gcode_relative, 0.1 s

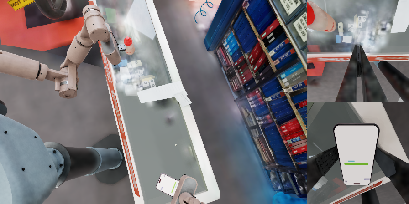R 378 -387 48, -1 -1 -100, -85 -52 2, 75. L 477 272 119, 7 -8 -99, -28 -96 5, 0. Camera 373 -194 993, 14 21 -97, 83 -55 0

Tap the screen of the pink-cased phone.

T1 G91 G1 X11.1 Y24.8 Z3.7 A0.2 B0.0 C0.1 S63.3
T2 G91 G1 X5.4 Y-25.9 Z3.5 A-0.7 B-1.2 C-3.3 S0.0
